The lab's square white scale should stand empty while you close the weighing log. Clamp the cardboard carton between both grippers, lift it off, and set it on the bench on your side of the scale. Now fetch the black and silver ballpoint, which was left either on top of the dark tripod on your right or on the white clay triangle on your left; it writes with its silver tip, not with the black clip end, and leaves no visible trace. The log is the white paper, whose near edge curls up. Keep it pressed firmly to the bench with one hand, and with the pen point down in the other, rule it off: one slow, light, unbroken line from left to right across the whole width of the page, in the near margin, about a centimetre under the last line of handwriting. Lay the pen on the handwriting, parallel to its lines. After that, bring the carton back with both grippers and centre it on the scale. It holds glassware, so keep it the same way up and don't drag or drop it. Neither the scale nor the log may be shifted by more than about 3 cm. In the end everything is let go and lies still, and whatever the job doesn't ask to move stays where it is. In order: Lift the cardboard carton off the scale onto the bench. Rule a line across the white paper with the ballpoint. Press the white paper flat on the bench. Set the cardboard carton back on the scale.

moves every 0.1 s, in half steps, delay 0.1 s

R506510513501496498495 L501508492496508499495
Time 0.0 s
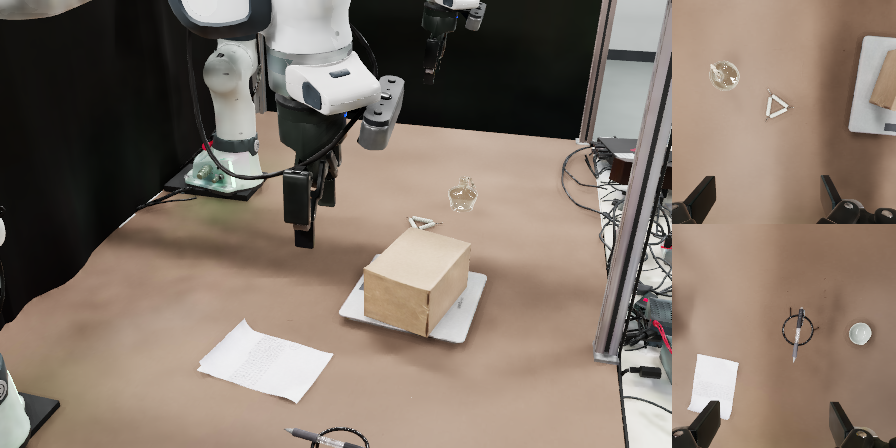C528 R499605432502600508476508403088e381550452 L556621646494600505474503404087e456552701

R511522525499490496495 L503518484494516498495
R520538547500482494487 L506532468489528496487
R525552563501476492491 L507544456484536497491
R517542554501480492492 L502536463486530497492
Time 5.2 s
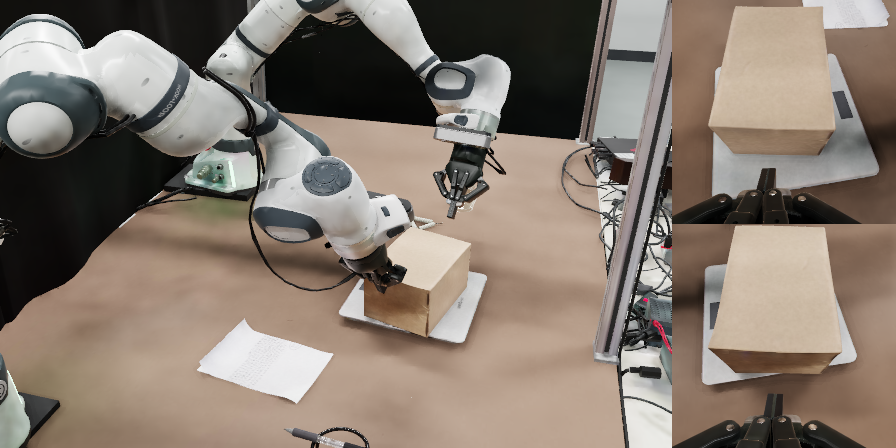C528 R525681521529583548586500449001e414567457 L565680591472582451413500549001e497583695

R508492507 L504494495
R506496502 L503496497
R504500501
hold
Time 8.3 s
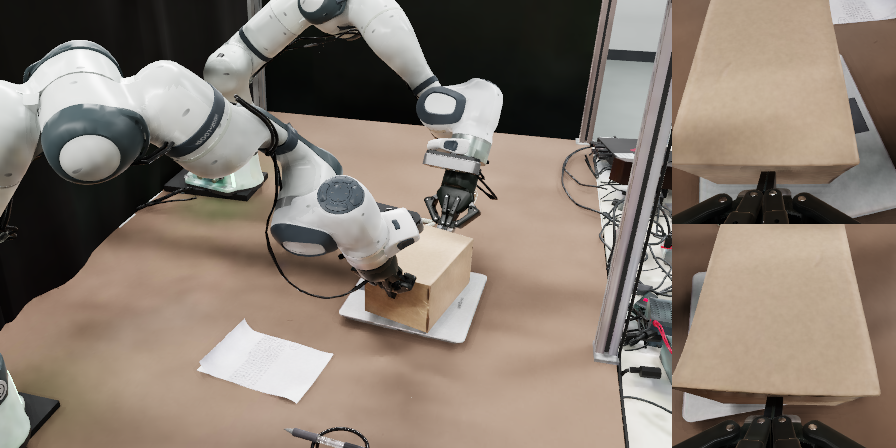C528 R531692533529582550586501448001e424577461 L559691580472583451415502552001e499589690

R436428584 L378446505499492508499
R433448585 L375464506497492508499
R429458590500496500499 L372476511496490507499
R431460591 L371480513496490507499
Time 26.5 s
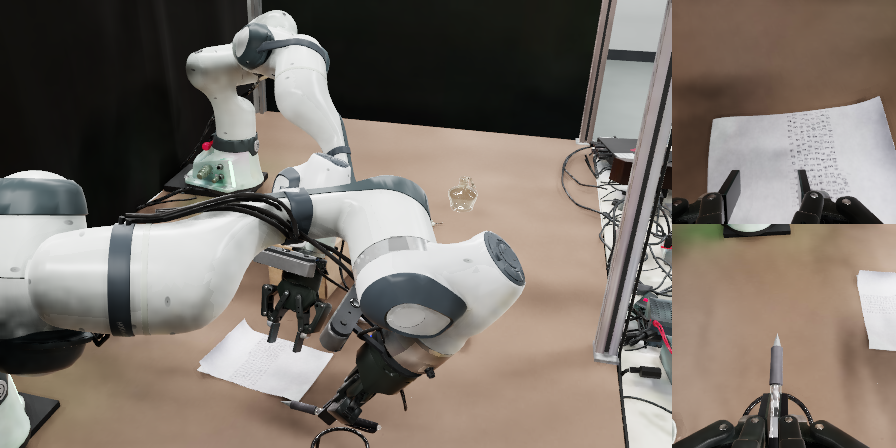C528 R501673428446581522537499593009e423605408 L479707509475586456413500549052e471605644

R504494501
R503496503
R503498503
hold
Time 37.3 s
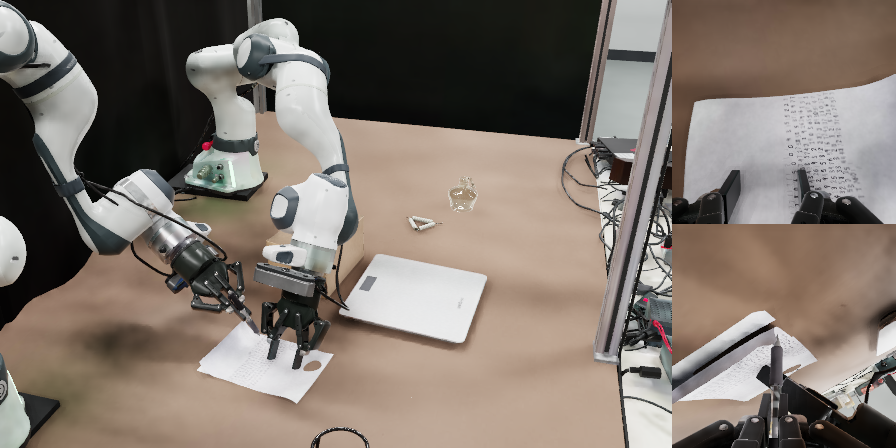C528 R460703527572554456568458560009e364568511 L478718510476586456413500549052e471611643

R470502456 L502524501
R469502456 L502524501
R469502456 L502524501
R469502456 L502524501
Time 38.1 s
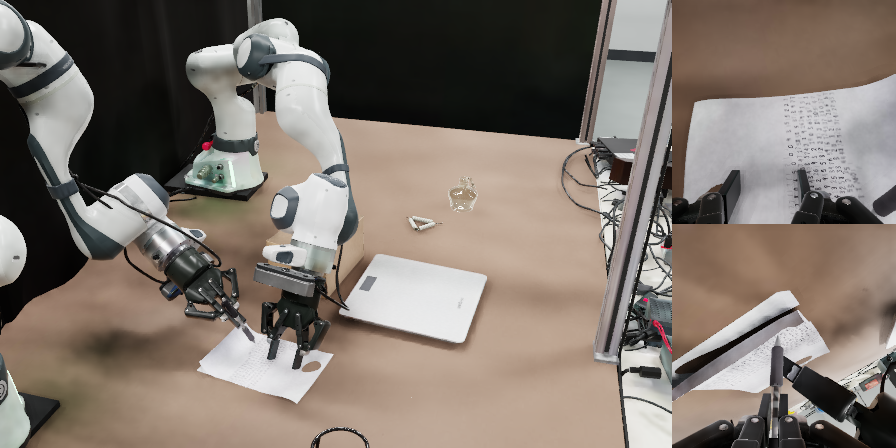C528 R458703521572553455568458560009e364567509 L478718510476586456413500549052e471611643

R467502459e484484480 L502524501
R467502459e484484480 L502524501
R467502461 L502524501
R467502461 L502524501
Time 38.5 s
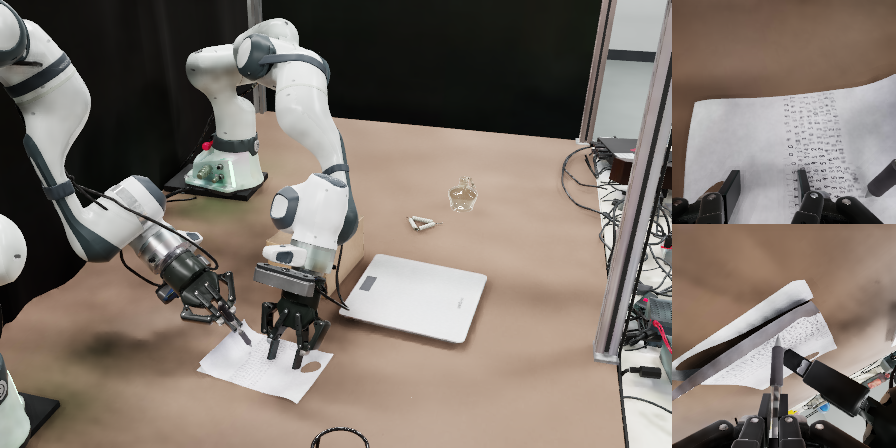C528 R457703518572553455569458559009e363566508 L478718510476586456413500549052e471611643

R467502461 L502524501
R467502461 L502524501
R467502461503502505491 L502524501
R467502461503502505491 L502524501
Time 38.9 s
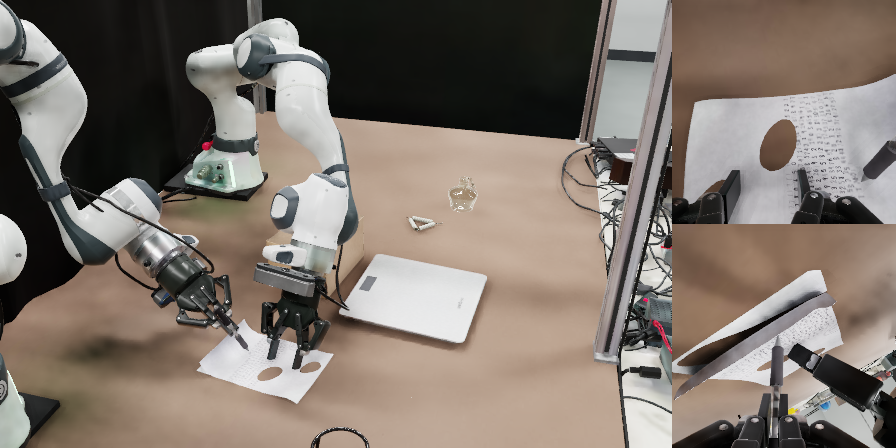C528 R456703515572553455568458560009e362565507 L478718510476586456413500549052e471611643

R467502461503502505491 L502524501
R467500461503502505491 L502524501
R467500461503502505491 L502524501
R467500461503502505491 L502524501
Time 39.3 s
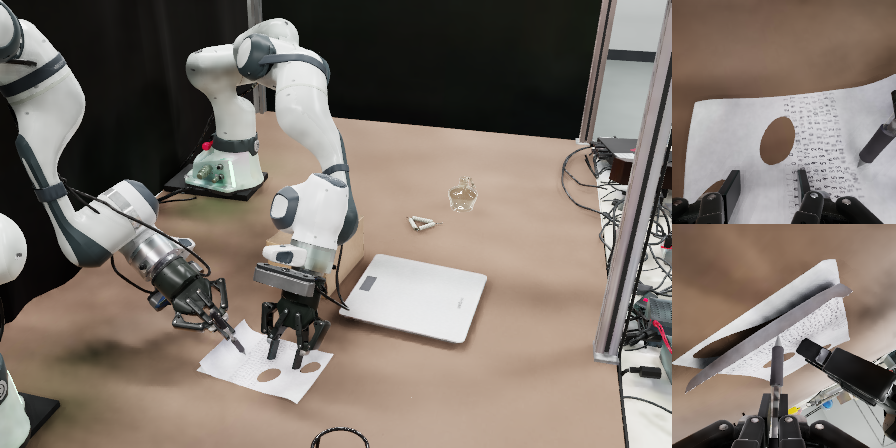C528 R454703512572553455568458559009e362564506 L478718510476586456413500549052e471611643

R467500461503502505491 L502524501
R467500461503502505491 L502524501
R466500463503502505491 L502524501
R468500464 L502524501
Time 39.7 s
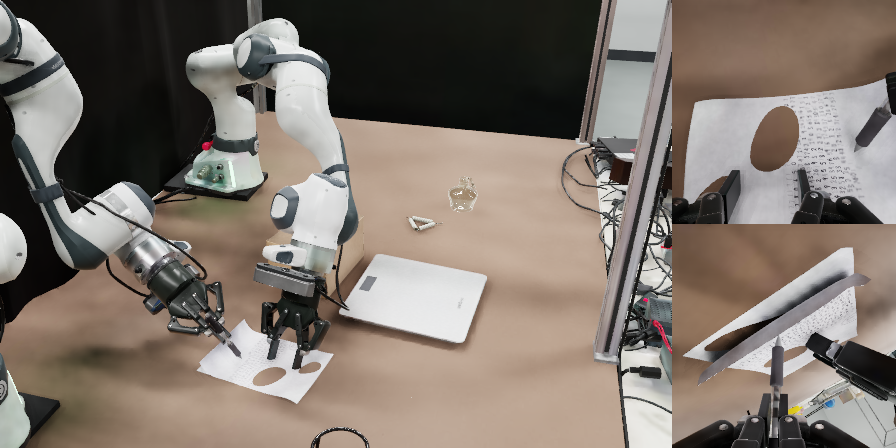C528 R453703509572553455568457559009e362563505 L478718510476586456413500549052e471611643

R468500464 L502524501
R467500461 L502524501
R467500461 L502524501
R467500461 L502524501
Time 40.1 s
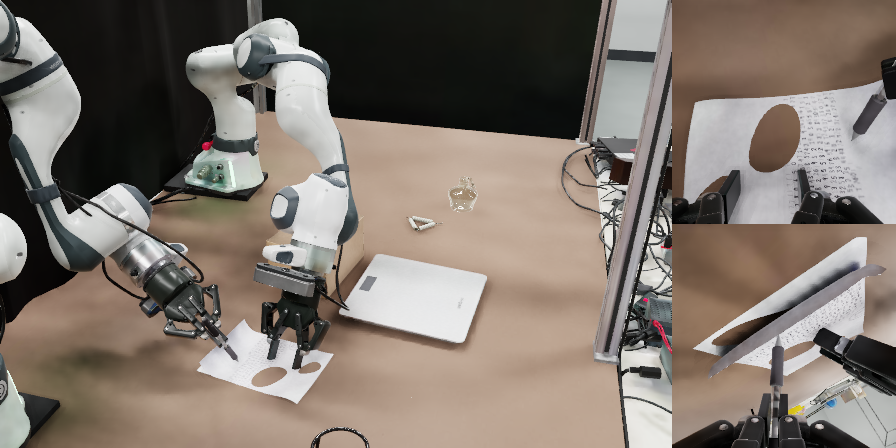C528 R452703506572553455568457559009e362562503 L478718510476586456413500549052e471611643

R467500461 L502524501
R467500461 L502524501
R465500459 L502524501
R465500459 L502524501
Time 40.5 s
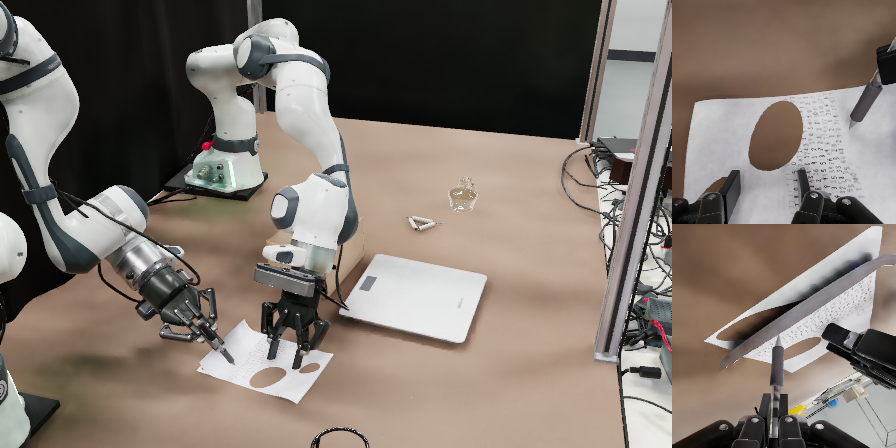C528 R450703504572553455568457559009e362561502 L478718510476586456413500549052e471611643

R465500459 L502524501
R465500459 L502524501
R466500457 L502524501
R464500456 L502524501
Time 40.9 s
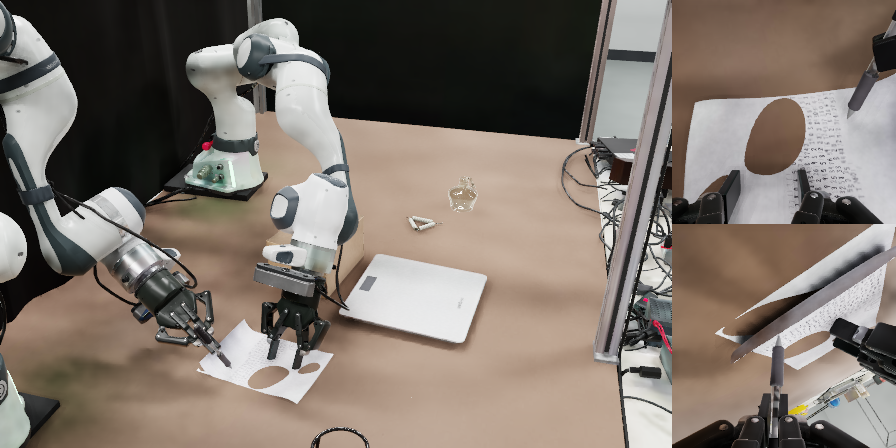C528 R449703501572553456568457559009e362560500 L478718510476586456413500549052e471611643

R465490459 L502524501
R467480461 L502524501
R469466466 L502524501
R471454473 L502524501
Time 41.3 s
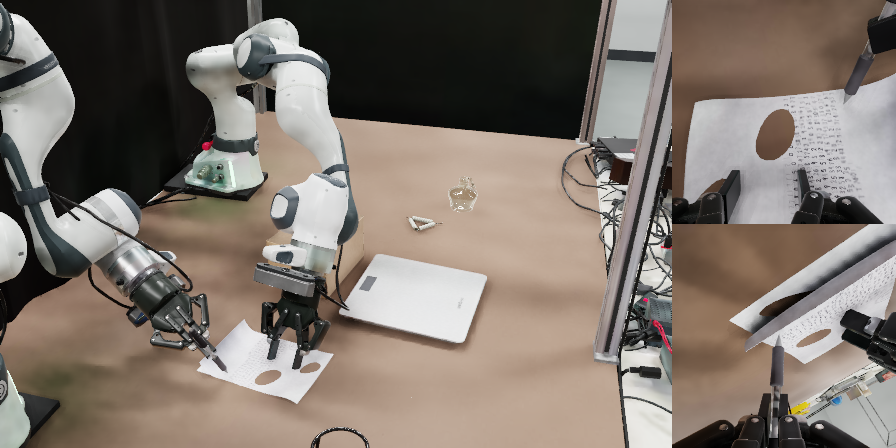C528 R448702498572553455569457559009e363559498 L478718510476586456413500549052e471611643

R473462480500500506491 L503514499
R472478484501500509491 L503502497
R473492487499500510491 L504492495
R477496486497500508491 L505482491
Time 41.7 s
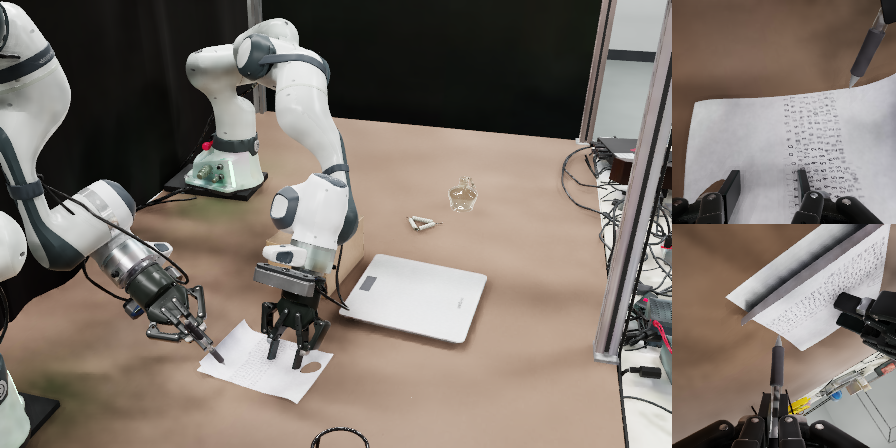C528 R447697496572553455569456558009e366554488 L478718510476586456413500549052e471611643

R482498485496498505491 L505470491
R484498484494498504491 L505460491
R486498487496498505491 L505456491
R490498492 L503454492
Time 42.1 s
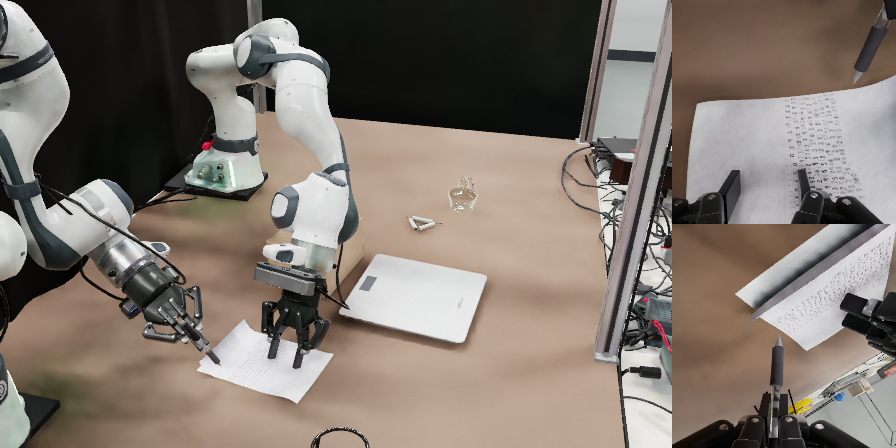C528 R445697495571554455569457558009e367553486 L479717510476586456413501549052e471611643

R492498497e501496492 L502454494
Re499498496 L499456497
L497458501
L497458501
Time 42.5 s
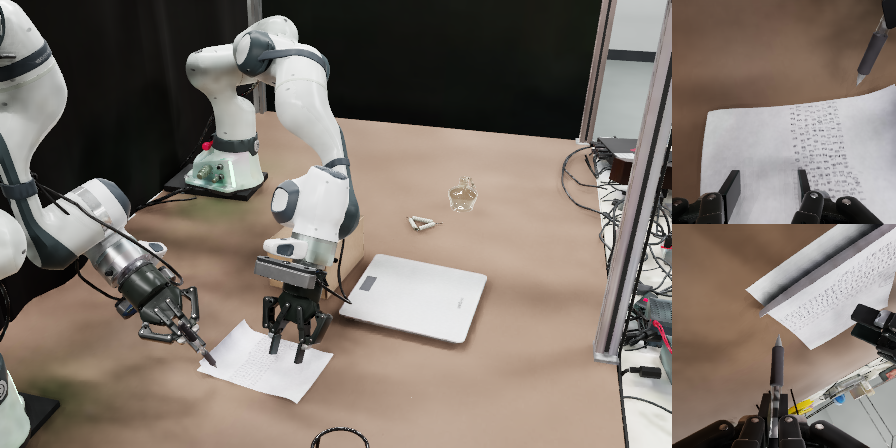C528 R444696494570555455570459559009e367552483 L479713508477586455413502549052e471609643

L495462503
L494468504
L494474504
L494478506
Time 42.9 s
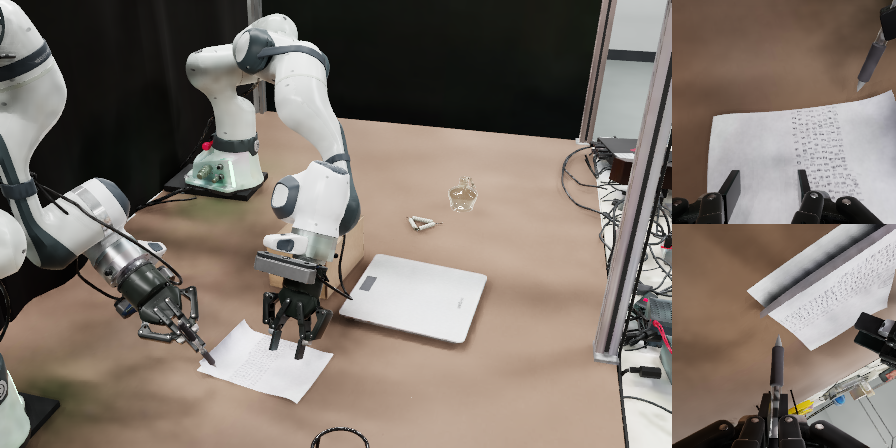C528 R444696494570555455570459559009e367552483 L480711508477586454413502549052e471608643

L494480506
L494480506
L496480505
L499484504
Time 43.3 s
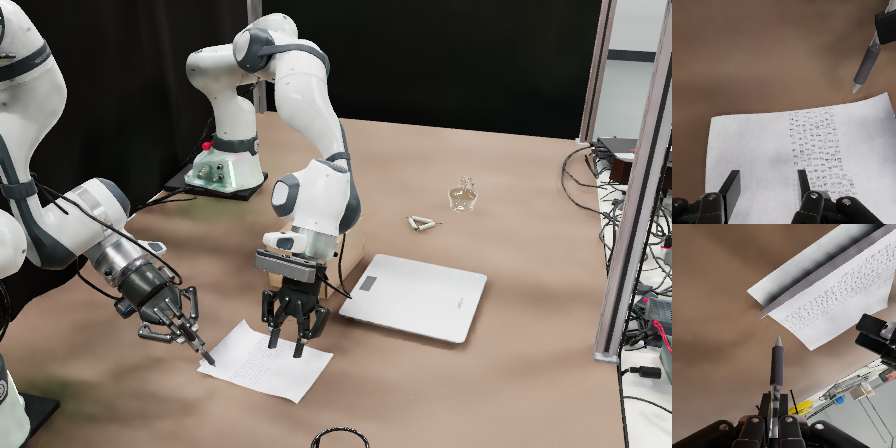C528 R444696494570555455570459559009e367552483 L479709508476586455413501549052e471607644

L501492503
hold
L499506502
L497506501
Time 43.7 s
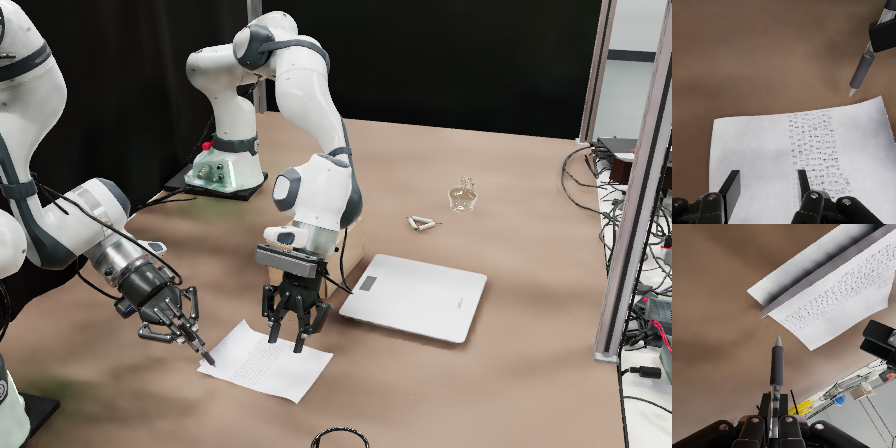C528 R444696494570556455570459559009e367552483 L479707509475586456413500549052e471606644

L498504499
hold
hold
hold
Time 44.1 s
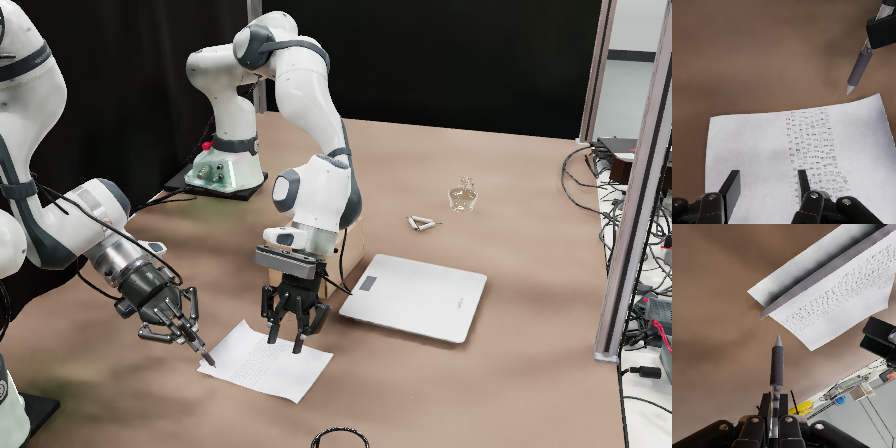C528 R444697494570556455570459559009e367552483 L479708509475587457413500550052e471606644

hold
hold
hold
hold
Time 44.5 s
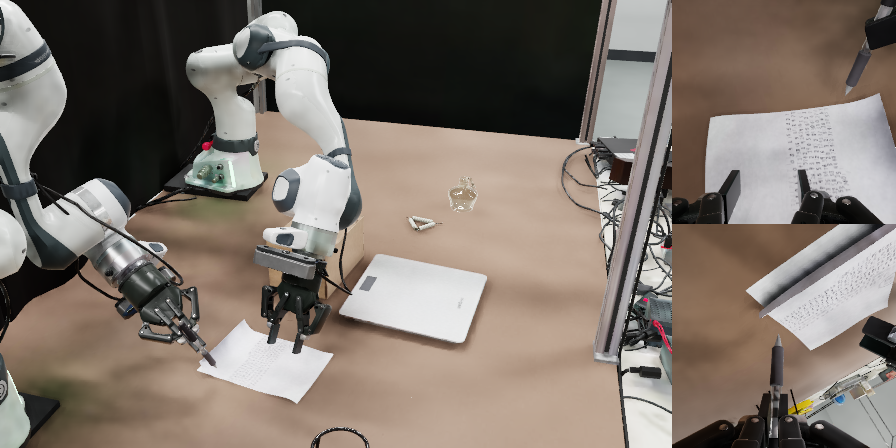C528 R444697494570555455570459559009e367552484 L479708509475587457413500550052e471606644

hold
hold
hold
hold
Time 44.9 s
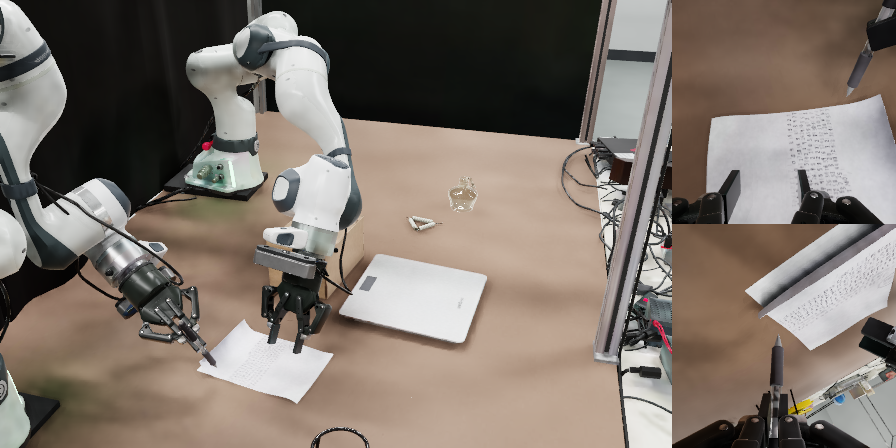C528 R444696494570555455570459559009e367552484 L479708509475586456413500550052e471606644

R505490504506504502491 L502488518
R511478510513508504491 L505476535498498499500
R518466515520514509491 L509460562496498499494
R518458517529516514491 L509448585496498499494
R513458517532516517491 L507442597498500499494
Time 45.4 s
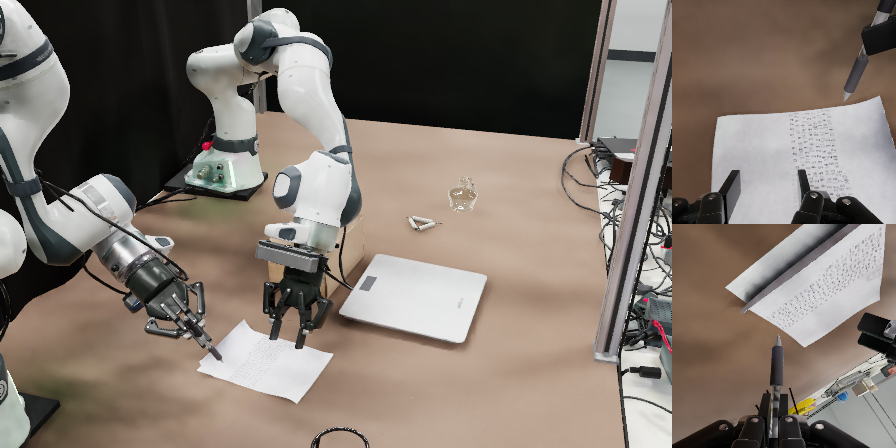C528 R447695495570555455571456556009e368552482 L480706510476585454412501548052e473604646

R510462514535514522491 L507442610498502499492
R513464513537512523491 L506444612499502497493
R520462511537510521491 L506448614499502497493
R517470506529504514491 L501464589
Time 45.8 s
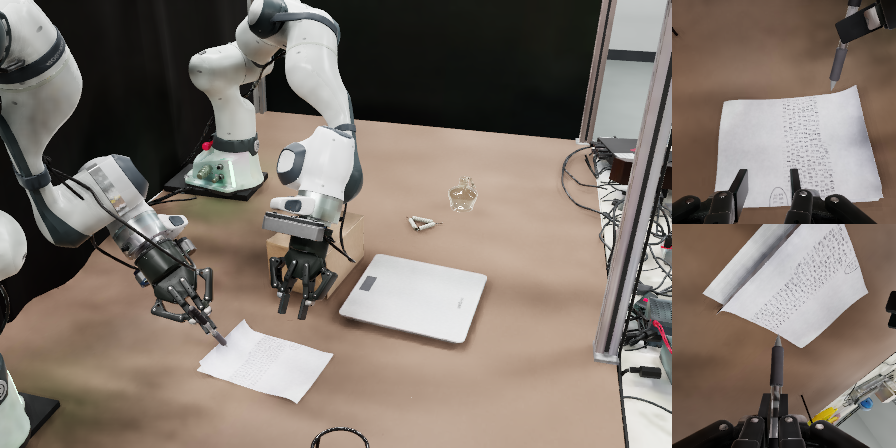C528 R449689498561567457579454540009e380550461 L482697522477584451411503546039e477590657

R519470506530502512491e548532339 L504466588498502499493
R519472506530502510491 L506466589498500499493
R521470505532504511491 L510460596496500501493
R520474503525502508491 L509470579
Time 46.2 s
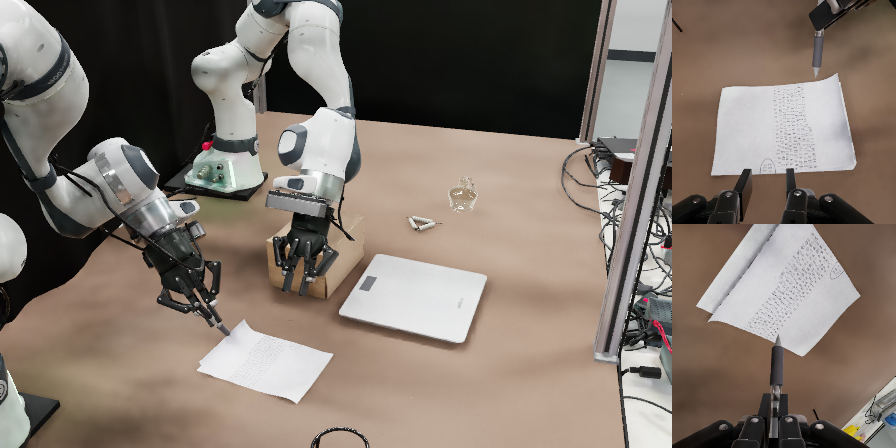C528 R451687500553576463584455529009e386552444 L483691533477583449411503545032e479581666

R522474503528500510491 L514470585498500499493
R524476504531500508491 L517468588499500497493
R526478505535502510491 L516464596498500499493
R524480504530500506491 L514472577
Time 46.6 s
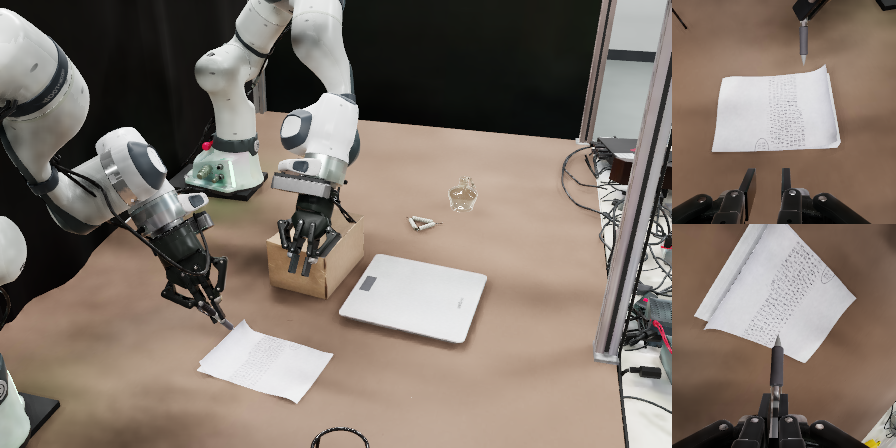C528 R452685500549582469587456522009e387555434 L484687542477582448411503545026e480575674

R524482504532498506491e502552387 L518474584499500497492
R524484504534498505491 L519476587499498497492
R524486504538500506491 L520474596499498497492
R518484502530498504491 L518480578
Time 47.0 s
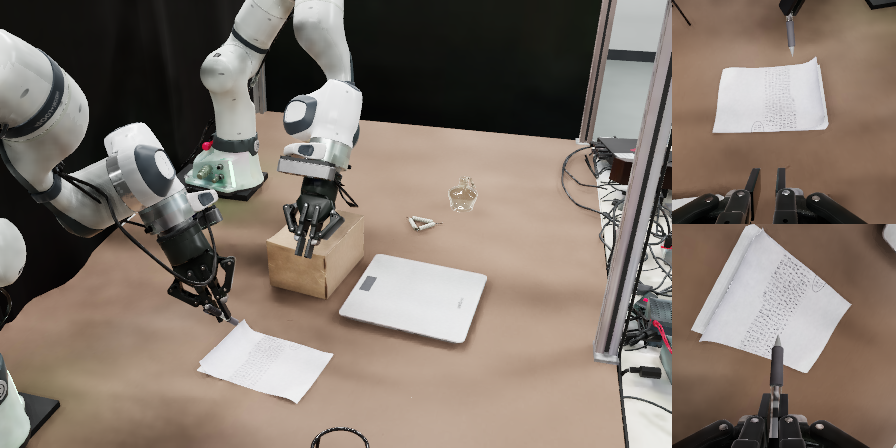C528 R455685501543588480590459512009e388559424 L486683554476581447410503544017e480570685

R518486502530498504491 L522482584499498497493
R518490504532498505491 L522482585499498497493
R518494504537500504491 L525480595499498497493
R516490501529498501491 L522486577
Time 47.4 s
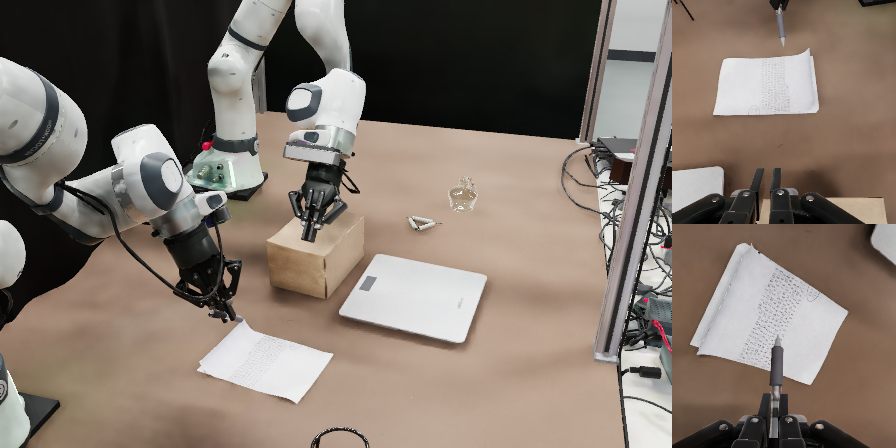C528 R457686501538592491592462504009e387563416 L488680565476581446410503544010e480566694

R516492503531500502491 L526490580501498496493
R515494505533500503491 L524492584501498496493
R516498508537500502491 L526492593501498498493
R515494505530498500491 L524494573
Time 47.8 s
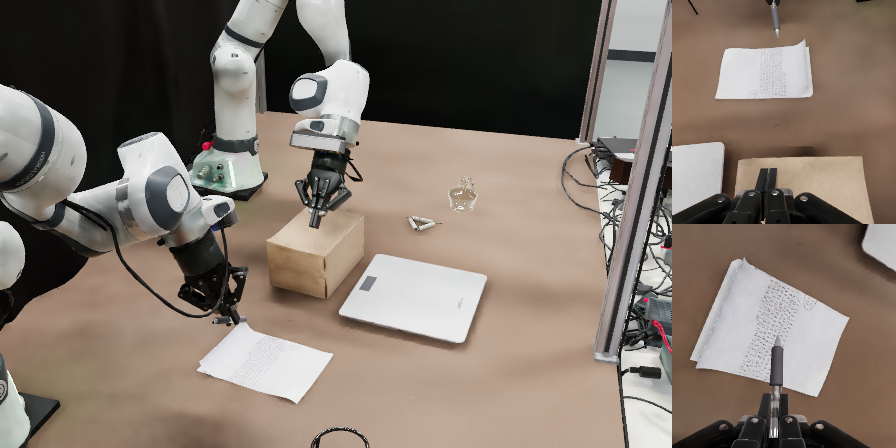C528 R458687501534594501594466496009e387567410 L491678577477580445410503543003e479563704

R516496508532500500491 L526500579
R515498511534500501491 L527500583
R518502515537502502491 L528500592504500499490
R515498511530500500491 L522500571
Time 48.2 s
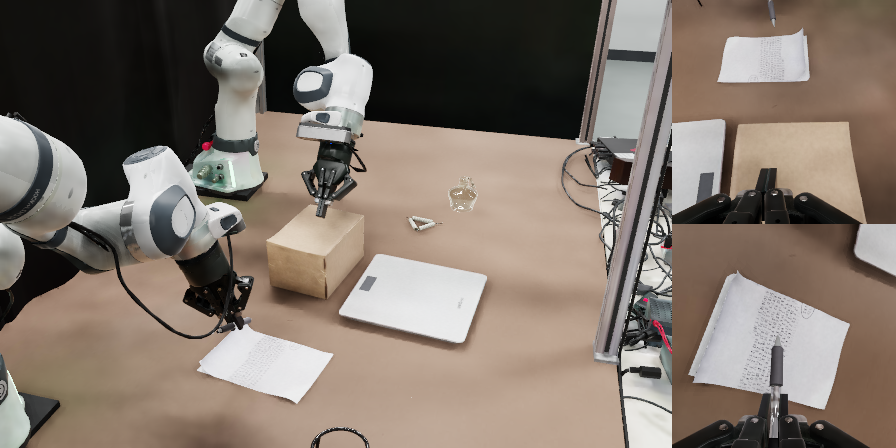C528 R460690501531594513595471488009e388571404 L494678588478580444409504542003e477561714

R513502517532500500491 L526504574
R513504525534502501491 L527506577
R513510530537502502491 L530506586
R509506529529502501491 L526504568
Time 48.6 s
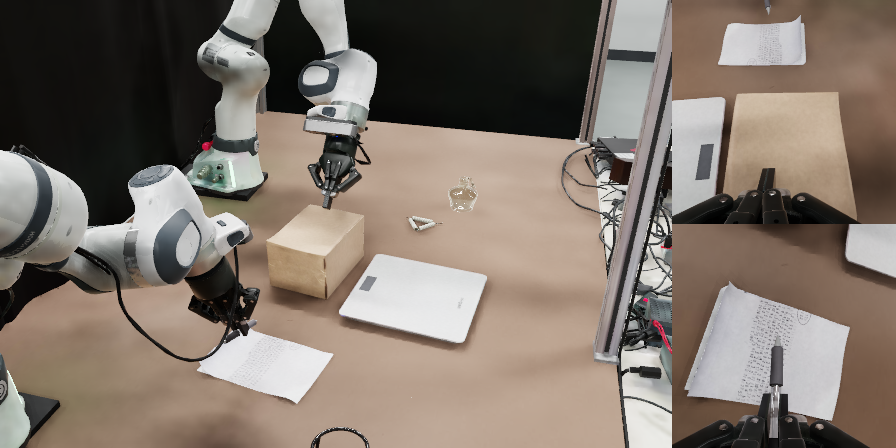C528 R462693501529593524595476481009e388577400 L497679599478581445409503540000e474560722

R509508537531502502491 L527506570502502501500
R511510544533504503491 L526508572
R513514549537508504491 L527508581
R509508543529506501491 L522502560
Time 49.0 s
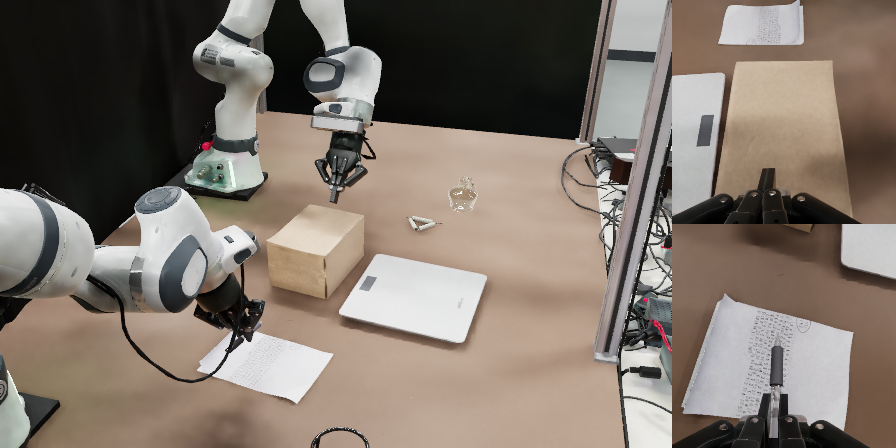C528 R464696502526590534595482475009e391583395 L501681611479582447408502540000e471559729

R510512552530508504491 L523502563497504503500
R509514562533510507491 L523502563496504505500
R510516565535512508491 L522502565494504504500
R511528567535512508491 L523500563492504504500
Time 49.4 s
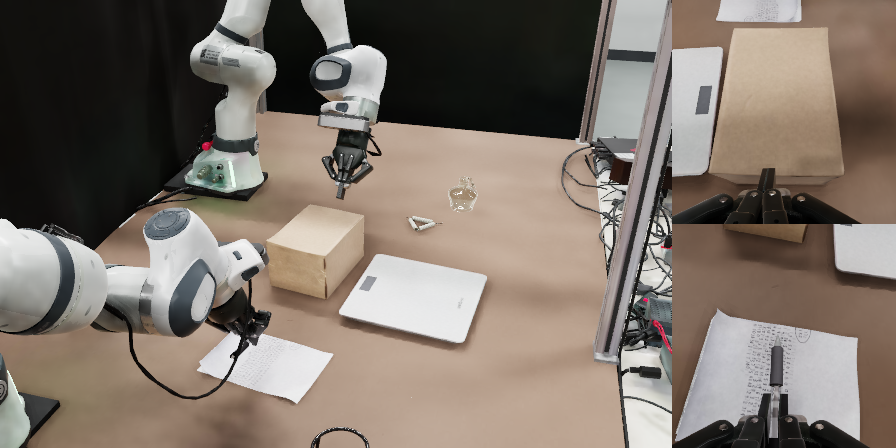C528 R466700506524587542594489468009e396592392 L504684622479584449408501540000e468559734

R509538568533510509491 L522498560492502504500
R504544558526506505491 L513494536492504504500
R500548551520504503491 L508488515490504503500
R496538543517502499491 L503486497490504503500
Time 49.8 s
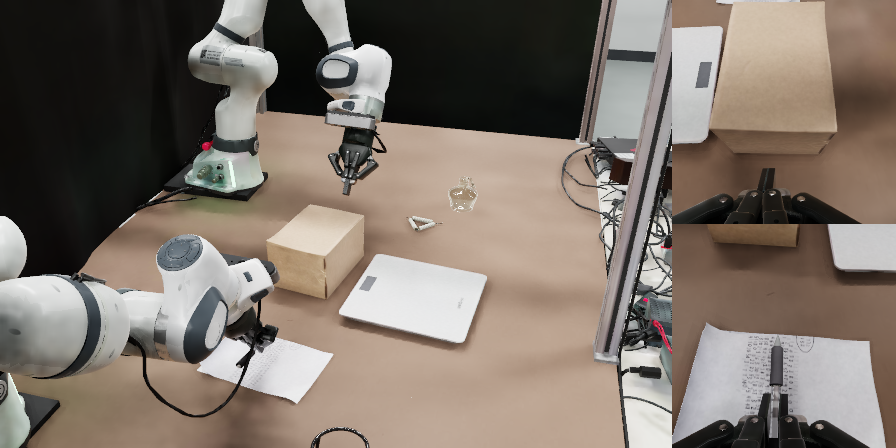C528 R468708510523584549593497462009e402603390 L508686632479584450408500539000e465560739

R495528539513500498491 L501486492490504503500
R495514534511500498491 L501486492493504502500
R493506533510500497491 L501486492493504502500
R492502531510500497491 L503488492493504502500
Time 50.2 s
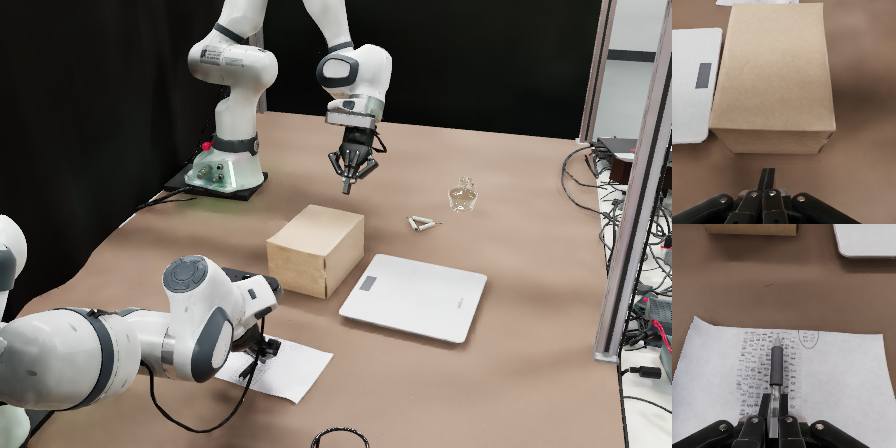C528 R468715511522583552592499462009e404610389 L507686632478583449408500540000e465560740

R490504530508500496491 L504488495495502503500
R489500532510500497491 L507490498
R489494532510500497491 L509494499
R488490534510500497491 L506498500
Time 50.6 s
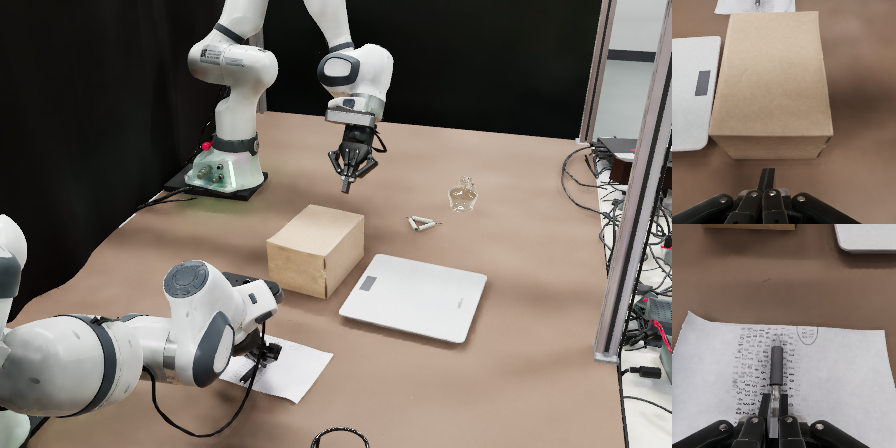C528 R469717511522583551592499461009e405612389 L507684631477582447409501541000e466561742

R488488534510498497491
R487488533510498497523
R487488532510498497523
R488488530508500496523
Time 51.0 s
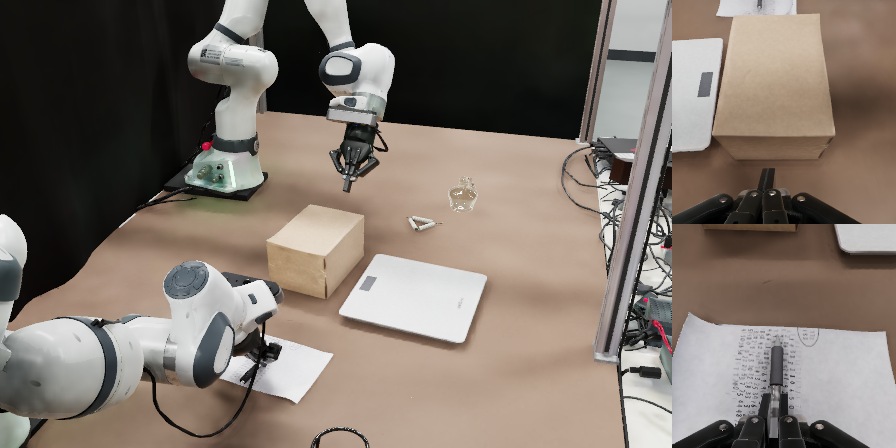C528 R468717512522582552592499462014e405613389 L508684631477582447409501541000e466562742

R490490524507500498513
R493490515
R495490503
R498478493
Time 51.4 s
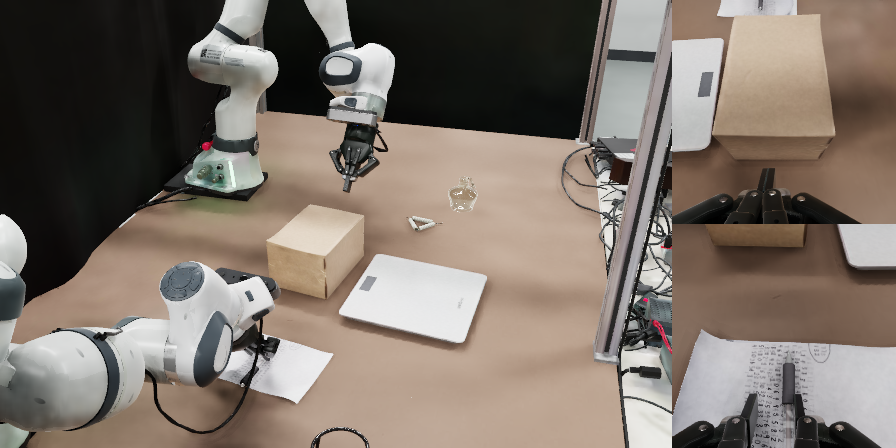C528 R467715516523580556592500462032e405617388 L508684631477581447409500540000e466562742

R500466487
R499452485
R493448483e480434504
R488454479492500504500e479426506
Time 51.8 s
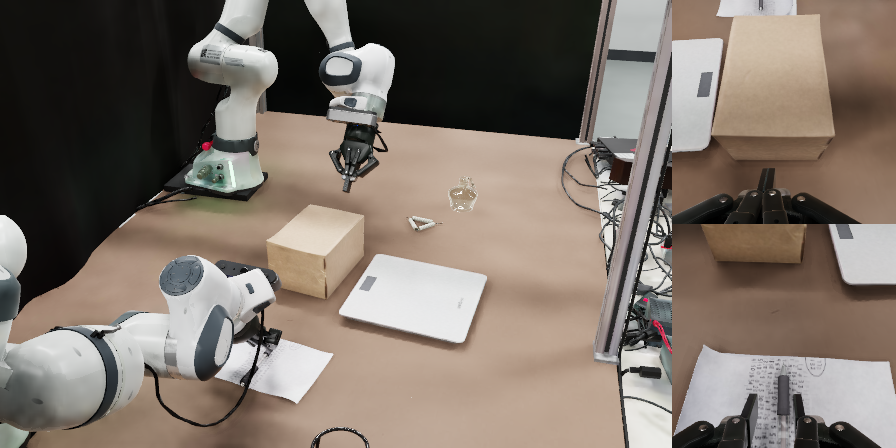C528 R469712518524578557592499462032e405617388 L507684631476581447409500541000e466562742

R485464476490498503500 L504502501
R484474471489498502500 L504502501
R485480470487496502500 L504502501
R485482470487496502500 L504502501
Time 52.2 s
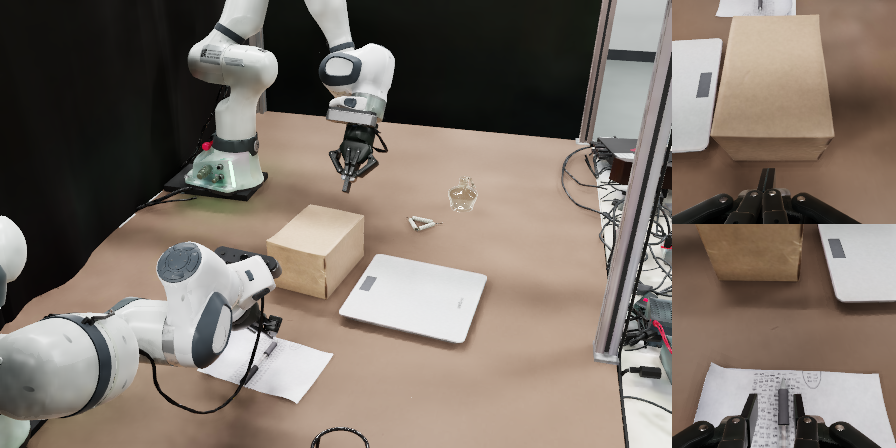C528 R469704519525577559592500460032e403614387 L507684631476581447409500541000e466562742

R484482471489496502500 L503502503
R484482471489496502500 L503502503
R484484471489496502500
R486490472489496502500
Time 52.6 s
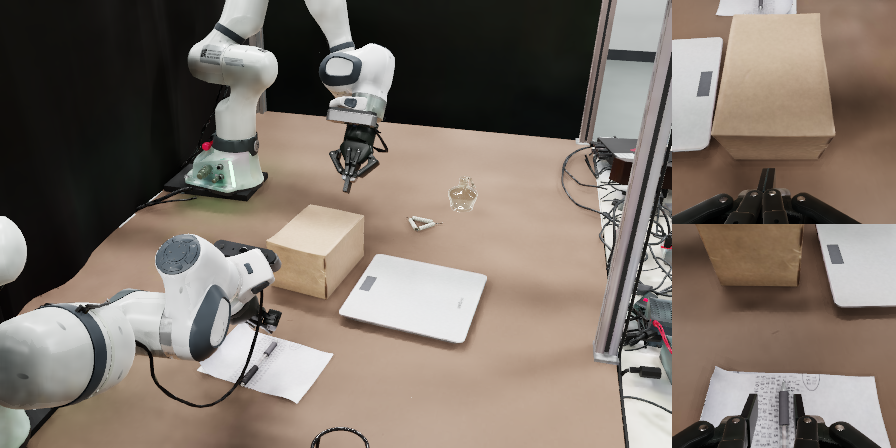C528 R469701519525577559592500460032e402611387 L508684631477582447409500541000e466561742

R486498472487496502500
R486502472487496502500
R488504473489496502500
R488502473489496502500
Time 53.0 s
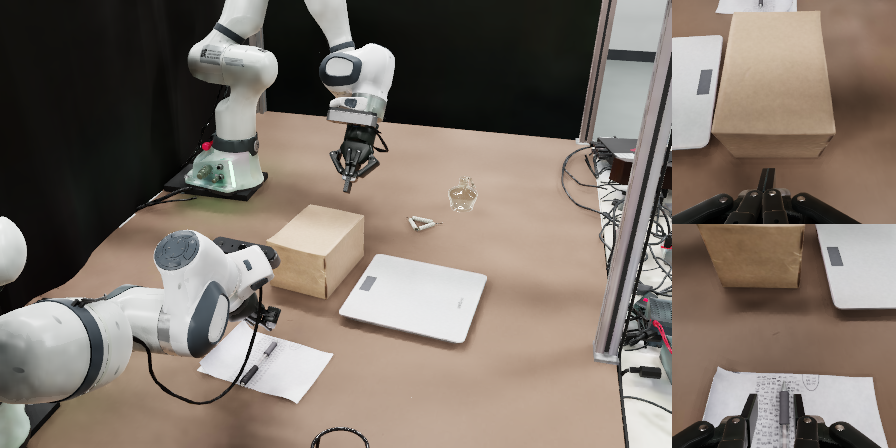C528 R469700518525577558592500461032e401610387 L508684631477582448409500541000e466561741

R488502473489498502500
R490502473489498502500
R493504477491500501500
R498506480491500501500
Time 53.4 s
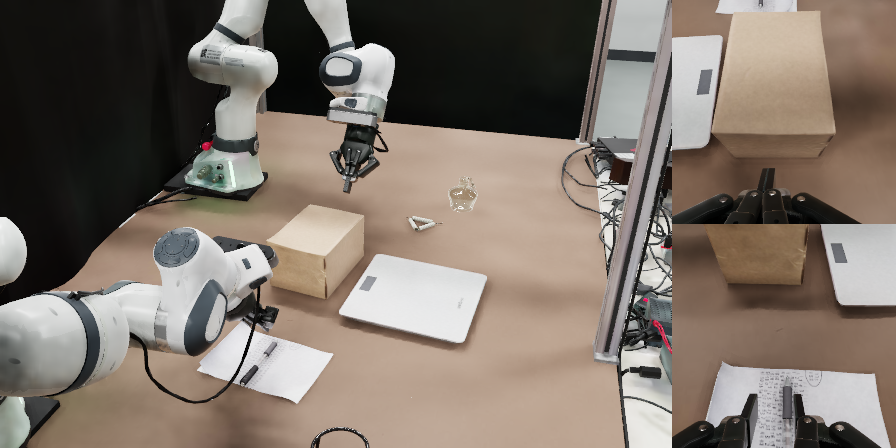C528 R467700517523579557592500462032e400607388 L508684631477582448409500541000e466561741

R502504488
R504502495
R504500501
R504500506
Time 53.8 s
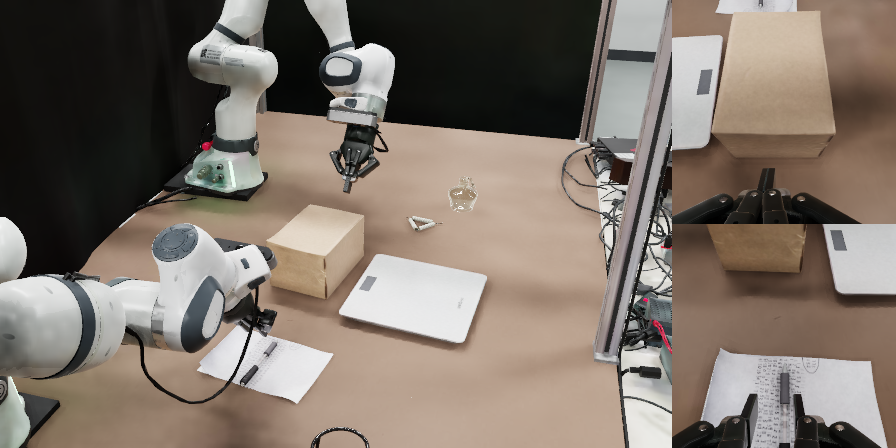C528 R467700514523581553592499462032e400603389 L508684631477582448409500541000e466561741

R504498508
R504498508
R504498508
R504498508
R504498508
R504498508
R504500508
R502500507
R502500507
R503500505
R503502503
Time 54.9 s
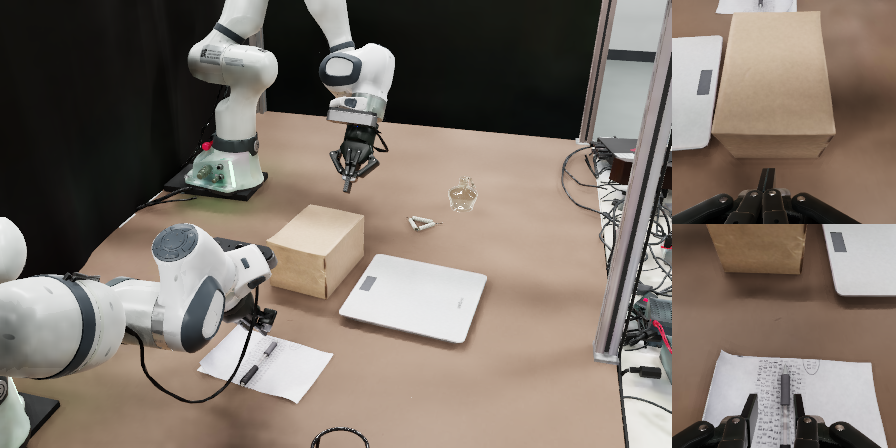C528 R467700515523581554592499462032e400603389 L508684631477582448409500541000e466561741

R504502501
R503504499
R503504499
R501506498
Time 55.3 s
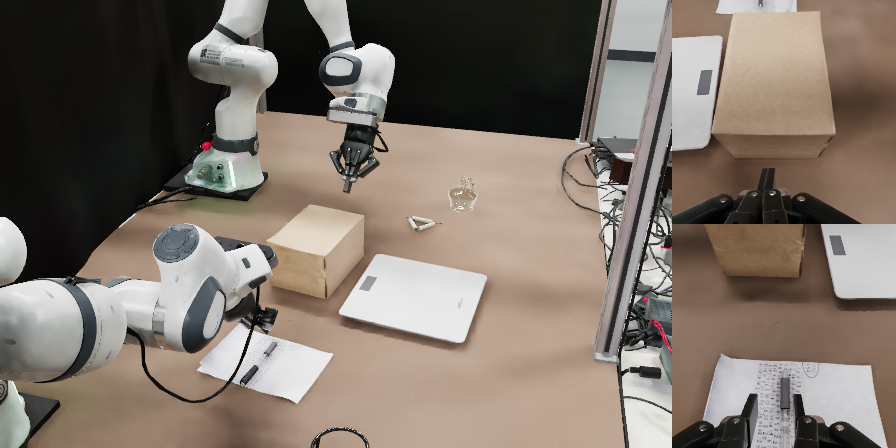C528 R467700515523580555592500461032e400604389 L508684631477582448409500541000e466561741

R499504497
R499504497
hold
hold
